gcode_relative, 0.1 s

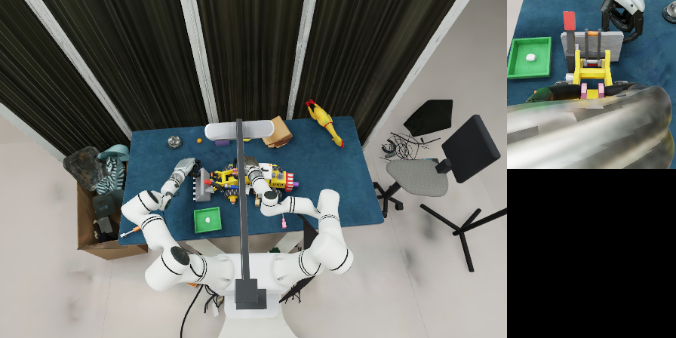R 446 57 156, -1 72 -70, 100 1 0, 24, tips -6 92 120, -20 114 148, -18 82 83, -33 77 73, -53 77 67. L 512 225 36, -1 -64 -77, 100 1 -2, 4, tips -6 99 127, 14 105 154, 19 77 104, 39 77 99, 54 76 80. Camera -154 7 1356, 45 -3 -89, -6 -100 0

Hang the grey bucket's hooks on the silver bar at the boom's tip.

T1 G91 G1 X0.0 Y0.0 Z0.0 A0.0 B0.0 C0.0 S0.0
T2 G91 G1 X-0.1 Y0.4 Z0.5 A0.0 B0.0 C0.0 S0.0
